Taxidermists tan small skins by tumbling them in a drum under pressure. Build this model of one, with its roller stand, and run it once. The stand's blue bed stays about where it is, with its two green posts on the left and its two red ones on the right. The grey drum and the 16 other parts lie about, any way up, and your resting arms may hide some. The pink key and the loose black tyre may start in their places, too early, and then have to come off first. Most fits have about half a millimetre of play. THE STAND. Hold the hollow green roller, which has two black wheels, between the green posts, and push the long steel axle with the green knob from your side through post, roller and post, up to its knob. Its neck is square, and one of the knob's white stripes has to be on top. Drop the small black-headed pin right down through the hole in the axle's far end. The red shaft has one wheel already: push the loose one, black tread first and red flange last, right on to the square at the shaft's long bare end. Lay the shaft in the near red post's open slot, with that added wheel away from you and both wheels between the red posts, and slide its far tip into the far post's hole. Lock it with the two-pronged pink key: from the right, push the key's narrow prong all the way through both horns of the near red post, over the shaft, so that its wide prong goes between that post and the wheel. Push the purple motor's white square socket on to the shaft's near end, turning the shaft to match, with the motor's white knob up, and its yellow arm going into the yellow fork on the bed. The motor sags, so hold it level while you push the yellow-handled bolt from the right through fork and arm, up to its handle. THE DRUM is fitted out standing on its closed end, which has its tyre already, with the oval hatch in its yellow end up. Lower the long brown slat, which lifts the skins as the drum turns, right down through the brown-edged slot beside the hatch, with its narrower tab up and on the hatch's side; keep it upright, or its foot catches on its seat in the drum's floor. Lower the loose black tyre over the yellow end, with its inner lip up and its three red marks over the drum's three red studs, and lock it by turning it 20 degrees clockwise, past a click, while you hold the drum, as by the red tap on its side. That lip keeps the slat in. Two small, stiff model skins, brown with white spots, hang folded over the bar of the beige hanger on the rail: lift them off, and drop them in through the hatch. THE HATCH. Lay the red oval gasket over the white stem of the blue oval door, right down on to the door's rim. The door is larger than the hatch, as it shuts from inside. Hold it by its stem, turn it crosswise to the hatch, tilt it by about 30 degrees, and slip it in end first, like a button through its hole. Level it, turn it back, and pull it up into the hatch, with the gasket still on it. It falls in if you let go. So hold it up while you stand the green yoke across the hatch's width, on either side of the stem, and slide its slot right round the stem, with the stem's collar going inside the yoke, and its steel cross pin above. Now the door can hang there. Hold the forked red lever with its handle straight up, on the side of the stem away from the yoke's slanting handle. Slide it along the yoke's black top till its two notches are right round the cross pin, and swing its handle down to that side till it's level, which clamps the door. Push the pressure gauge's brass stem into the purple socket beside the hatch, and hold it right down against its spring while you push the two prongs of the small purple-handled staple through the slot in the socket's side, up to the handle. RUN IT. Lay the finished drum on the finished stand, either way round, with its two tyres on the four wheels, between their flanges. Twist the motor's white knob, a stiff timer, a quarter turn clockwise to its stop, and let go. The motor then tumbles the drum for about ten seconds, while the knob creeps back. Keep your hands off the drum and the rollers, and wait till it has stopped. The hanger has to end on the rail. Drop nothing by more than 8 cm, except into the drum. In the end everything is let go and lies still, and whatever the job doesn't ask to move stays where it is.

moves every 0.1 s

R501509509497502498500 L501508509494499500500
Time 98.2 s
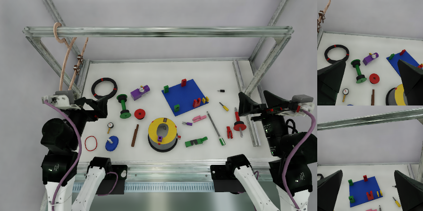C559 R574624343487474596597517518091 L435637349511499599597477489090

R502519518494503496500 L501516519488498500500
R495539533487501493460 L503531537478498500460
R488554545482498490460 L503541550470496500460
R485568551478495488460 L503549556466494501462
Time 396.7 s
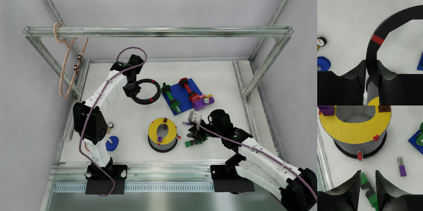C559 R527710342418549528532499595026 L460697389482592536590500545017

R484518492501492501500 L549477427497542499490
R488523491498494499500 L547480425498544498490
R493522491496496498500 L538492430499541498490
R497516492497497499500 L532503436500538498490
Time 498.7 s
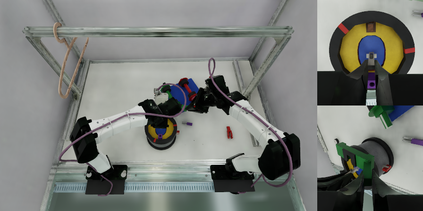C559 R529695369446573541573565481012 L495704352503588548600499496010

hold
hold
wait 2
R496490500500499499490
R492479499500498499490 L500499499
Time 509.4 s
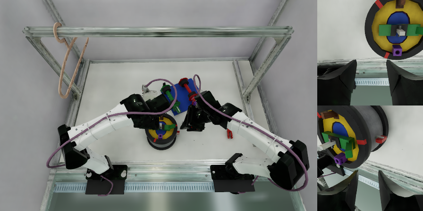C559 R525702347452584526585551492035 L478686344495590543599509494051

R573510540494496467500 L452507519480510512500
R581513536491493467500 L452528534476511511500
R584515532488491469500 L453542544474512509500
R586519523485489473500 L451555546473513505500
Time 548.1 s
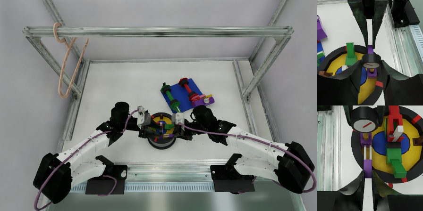C559 R509705337413549506507500600013 L496692337598519495494500400031

L498504500
L498504500
L498504500
L499503500
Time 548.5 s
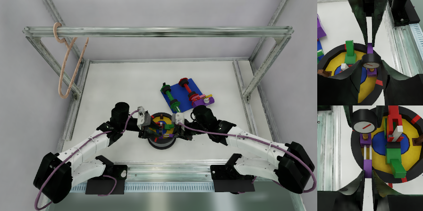C559 R509705337413549506507500600013 L496694337598520495495500400031

hold
L500498500
L500498500
L500497500
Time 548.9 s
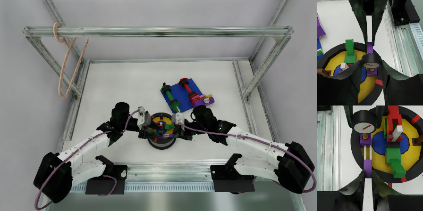C559 R509705337413549506507500600013 L496694337598520495495499400031

L500497500
L500497500
L501496500
L501496500
L501496500
L501496500
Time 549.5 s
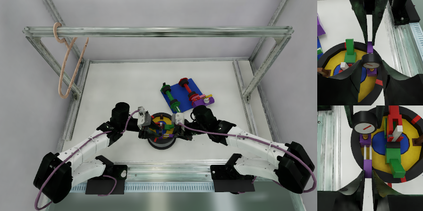C559 R509705337413549506507500600013 L496694337598521495495499400031

L501496500
L501496501
R501501499500499500490 L500500500
R501501498 L500503500500500500490
R501501497500498499490 L500505500
R501501497 L500508500
R501500497 L499512500499500501490
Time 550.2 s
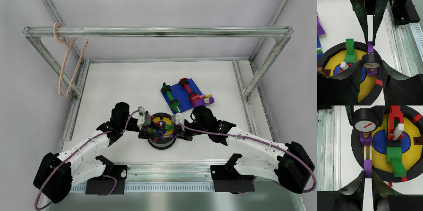C559 R509706337413550506507500600013 L496694337598521495495498400031

R500499498 L499517499498499501490
R500499498 L498521498497499503490
R500499499 L497523498496499504490
R500499499 L497523497495499504490
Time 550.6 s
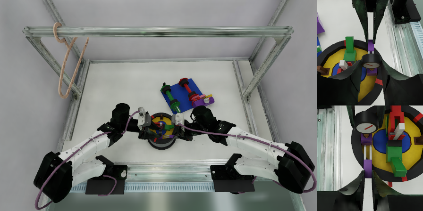C559 R509706337413550506506500600013 L496696337598521496496498400031

L496522497495499504490
L496524496494499505490
R500499499 L495526496493498506490
L494529495492498507490
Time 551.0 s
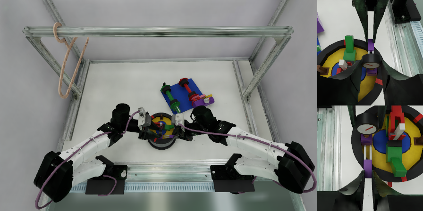C559 R509706337413550505506499600013 L496697337598521496496497400031

L493530494491498507490
L493529494491498507490
L494529494491498507490
L494529494491498507490
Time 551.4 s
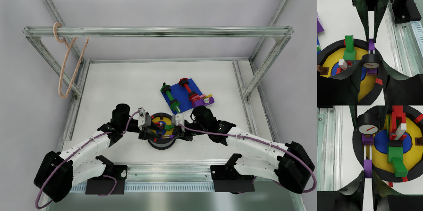C559 R509706336413550505505500600013 L496697337598521496496497400031

L494528495491498507490
L494528494491498507490
L494528494492498507490
L494525494492498506490
L494523494493498506490
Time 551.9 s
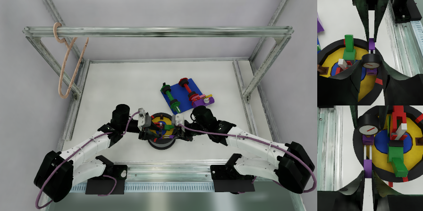C559 R509706336413550504505500600013 L496698337598521496496498400031

L494522494492499506490
L494522494492499506490
L494522494492499506490
L494522494492499506490
L494522494492499507490
L494522494492499507490
R499498501 L494522494492499506490
R498497501 L494522494492499506490
R497497501 L494522494492499506490
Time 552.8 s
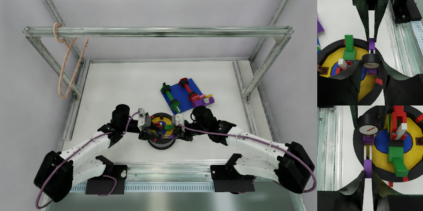C559 R509706336414550504505500600013 L496698337598521496496498400031

R496498501 L494522494492499507490
R495498502 L494522494492499507490
R495498502 L494522494492499506490
R496498502 L494522494492499506490
R495498502 L494522494492499506490
R495498502 L494522494492499506490
R496498502 L494522494492499507490
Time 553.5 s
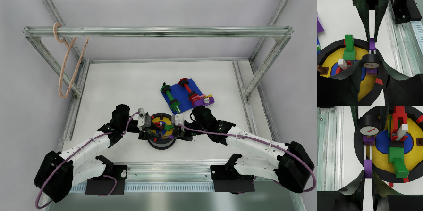C559 R509706336414550504504500600013 L496698337598521496496498400031

R497498502 L494522494492499507490
R498498503 L494522494492499506490
R498498502 L494522494492499506490
R498498502 L494522494492499506490
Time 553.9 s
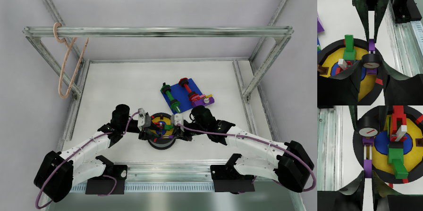C559 R509706336414550504505500600013 L496698337598521496496498400031

R499498501 L494522494492499506490
L494522494492499507490
L494522494492499507490
L494522494492499506490
R499500500 L494522494492499506490
R498500499 L494522494492499506490
R496500500 L494522494492499507490
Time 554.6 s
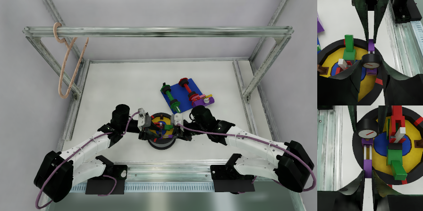C559 R508705336413550505505499600013 L496698337598521496496498400031

R495500500 L494522494492499507490
R494500501 L494522494492499506490
R494500501 L494522494492499506490
R493499501 L494522494492499506490
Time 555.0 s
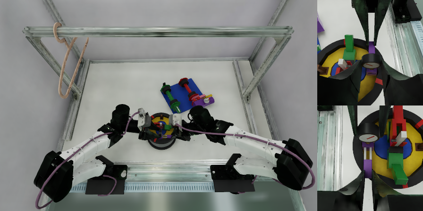C559 R506706336413550504505499600013 L496698337598521496496498400031

R493500501 L494522494492499507490
R492500501 L494522494492499507490
R492500501 L494522494492499506490
R492500501 L494522494492499506490
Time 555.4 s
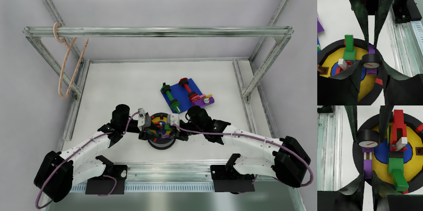C559 R504706336413550504505499600013 L496698337598521496496498400031

R492500501 L494522494492499506490
R493500501 L494522494492499507490
R493500501 L494522494492499507490
R494500501 L494522494492499506490
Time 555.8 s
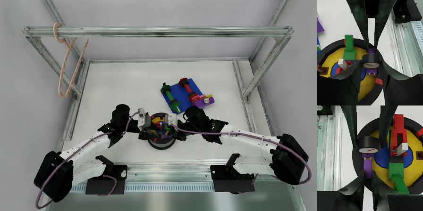C559 R502706337413550504505499600013 L496698337598521496496498400031

R495500501 L494522494492499506490
R497500501 L494522494492499506490
L494522494492499506490
L494522494492499507490
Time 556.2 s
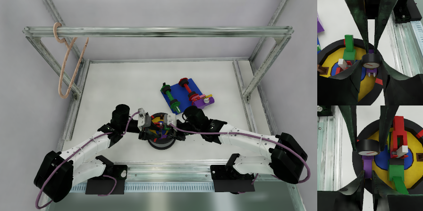C559 R501706337413550504505500600013 L496698337598521496496498400031

L494522494492499507490
L494522494492499506490
L494522494492499506490
L494522494492499506490
R500500500 L494522494492499507490
L494522494492499507490
L494522494492499507490
L494522494492499506490
L496515496494499505490
R501500500 L497509497497499503490
R501500500500500500514 L498503499498500501490
R501500500500500500514 L500498500500500500490
R502500500500500500515 L500501500498500501514
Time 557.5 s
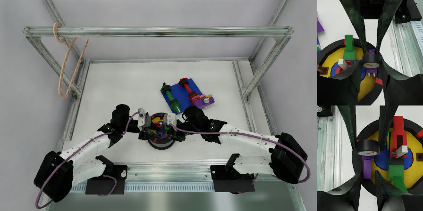C559 R501706337413550505505500600025 L496698337598521496496498400031

R503500499 L499501500499499501513
R506499499 L499498501499499501513
R508497499 L500489502
R512499495498499498500 L495480501500500500505
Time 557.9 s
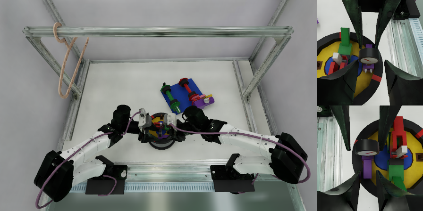C559 R501705337413549505505500600028 L494701336597525495498491400044

R516500491496497497500 L489472500498499501500
R521497488496496498500 L484460515498491504500
R525492489497494500500 L481453527499484506500
R531491493498493505500 L470453539498474510500
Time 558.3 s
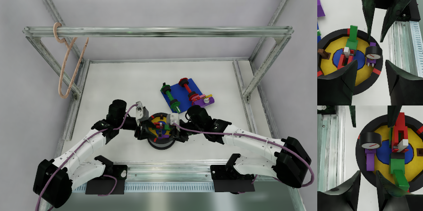C559 R505703336413549503504501600028 L490693340595531504509484402047

R535493496499492509500 L459458546497466514500
R538500498500492511500 L439466548494456517500
R539509495501490512500 L425472547493449518500
R538519501502491514500 L412481537492446519500
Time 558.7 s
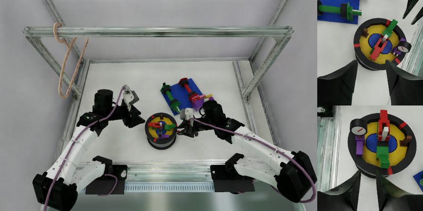C559 R516700341408539505504497600028 L472684354579547539552482417047

R537522510504491516500 L406485527492445519500
R533527517505495515500 L404485512492446519500
R528529520505497513500 L405483501493447518500
R513526511503498509500 L415480492495453516500
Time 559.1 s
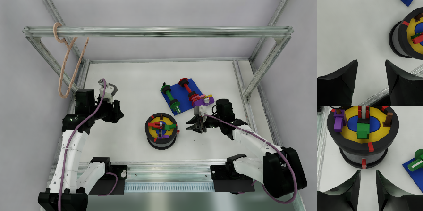C559 R527708351405529509508496600028 L444683358538566565590488459047

R502521504502499506500 L425478487498458514500
R493518491499497503500 L445475490502469510500
R490522482493496502500 L460472496506478507500
R493520480491497500500 L478474502508488504500
